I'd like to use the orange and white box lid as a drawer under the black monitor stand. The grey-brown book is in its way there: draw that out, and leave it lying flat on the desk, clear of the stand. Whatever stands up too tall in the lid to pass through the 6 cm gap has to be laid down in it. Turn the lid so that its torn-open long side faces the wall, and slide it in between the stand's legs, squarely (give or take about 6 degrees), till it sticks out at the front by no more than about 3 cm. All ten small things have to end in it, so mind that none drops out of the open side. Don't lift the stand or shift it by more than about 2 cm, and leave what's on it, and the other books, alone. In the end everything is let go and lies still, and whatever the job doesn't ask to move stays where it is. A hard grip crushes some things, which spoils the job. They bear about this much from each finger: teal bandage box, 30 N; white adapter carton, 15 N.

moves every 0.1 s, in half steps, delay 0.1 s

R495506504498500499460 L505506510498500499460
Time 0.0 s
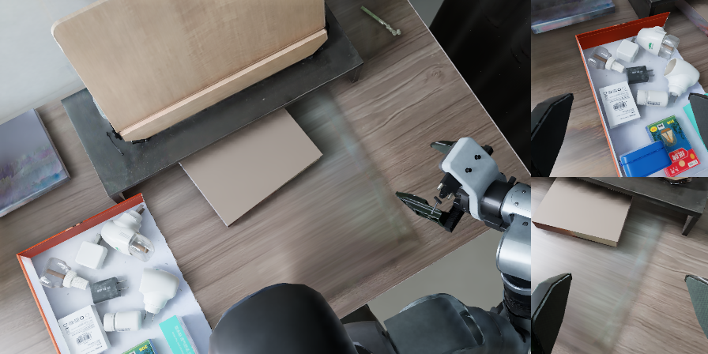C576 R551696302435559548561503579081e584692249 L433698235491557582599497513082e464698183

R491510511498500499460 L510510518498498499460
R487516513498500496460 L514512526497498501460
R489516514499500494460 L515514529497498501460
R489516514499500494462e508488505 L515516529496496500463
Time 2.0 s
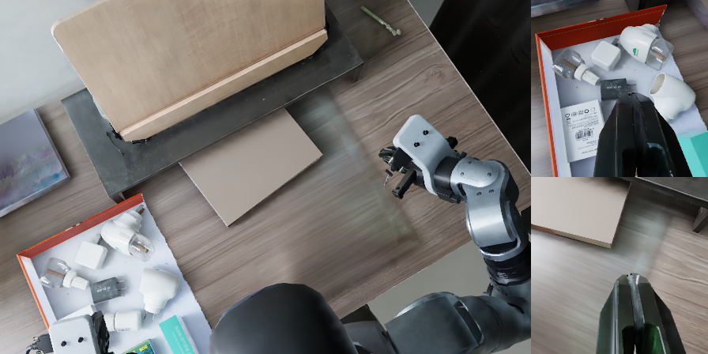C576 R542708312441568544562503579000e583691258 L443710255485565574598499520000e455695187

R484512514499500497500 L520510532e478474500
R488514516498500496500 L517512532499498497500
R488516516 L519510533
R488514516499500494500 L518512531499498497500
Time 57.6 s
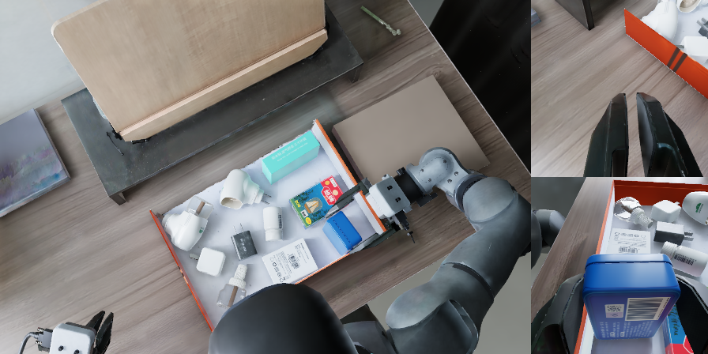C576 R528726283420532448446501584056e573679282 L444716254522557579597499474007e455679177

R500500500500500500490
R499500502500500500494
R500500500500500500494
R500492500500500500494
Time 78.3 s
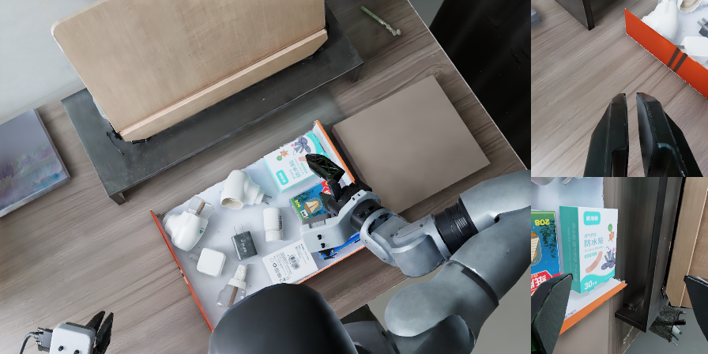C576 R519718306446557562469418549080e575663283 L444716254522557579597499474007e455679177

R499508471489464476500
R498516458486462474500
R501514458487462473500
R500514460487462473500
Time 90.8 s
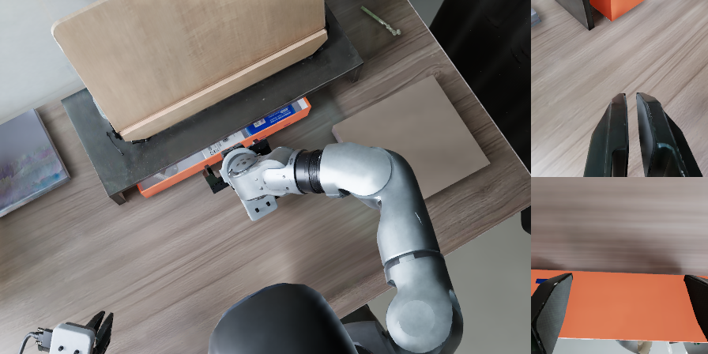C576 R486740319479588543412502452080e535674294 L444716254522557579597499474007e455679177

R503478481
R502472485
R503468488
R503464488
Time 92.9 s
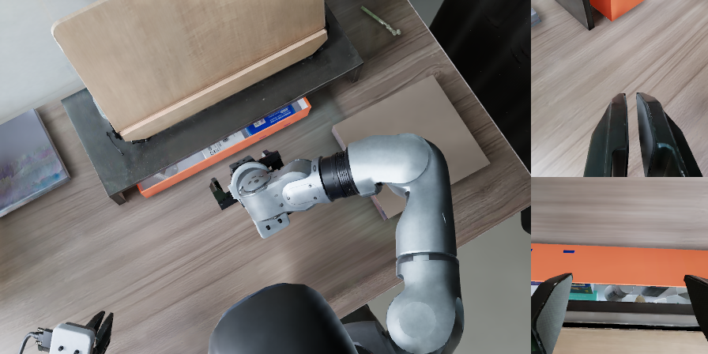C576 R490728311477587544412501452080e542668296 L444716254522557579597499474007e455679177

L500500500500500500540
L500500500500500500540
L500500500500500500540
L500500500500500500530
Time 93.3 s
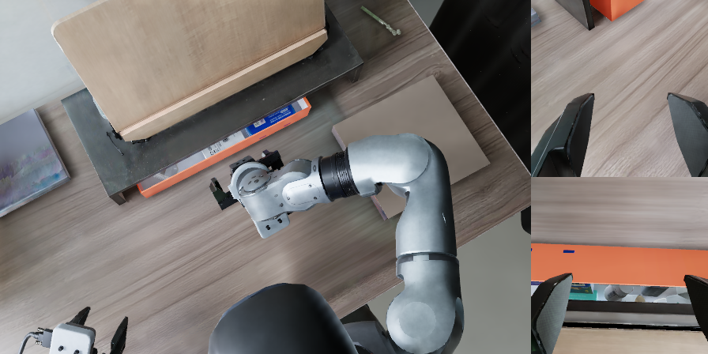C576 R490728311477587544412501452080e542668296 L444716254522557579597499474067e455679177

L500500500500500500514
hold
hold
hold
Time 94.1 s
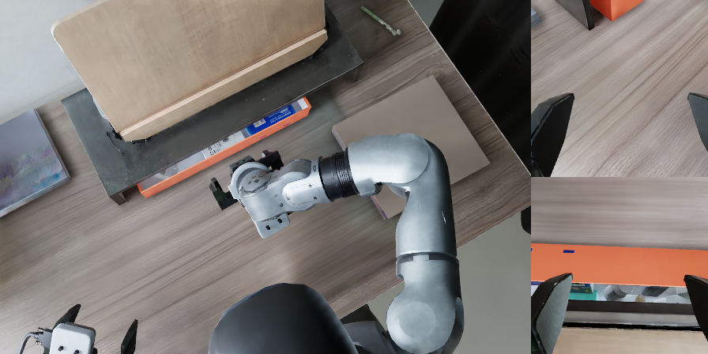C576 R490728311477587544412501452080e542668296 L444716254522557579597499474081e455679177

hold
hold
hold
hold
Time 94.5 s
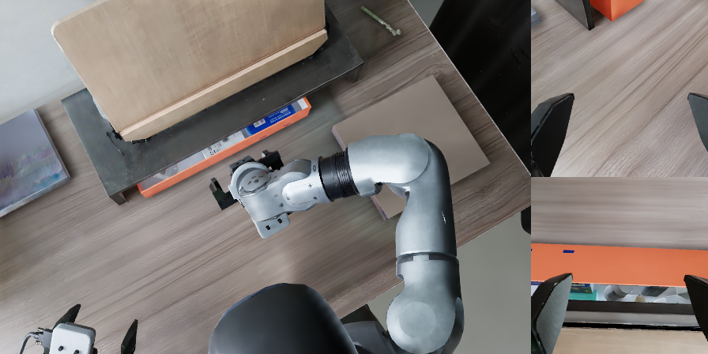C576 R490728311477587544412501452080e542668296 L444716254522557579597499474081e455679177

hold
hold
hold
hold
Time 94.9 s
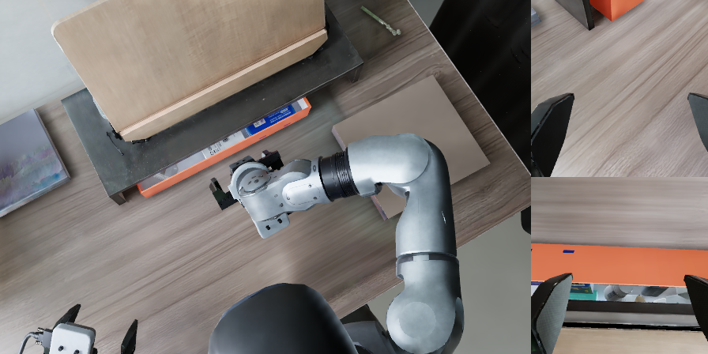C576 R490728311477587544412501452080e542668296 L444716254522557579597499474081e455679177

done
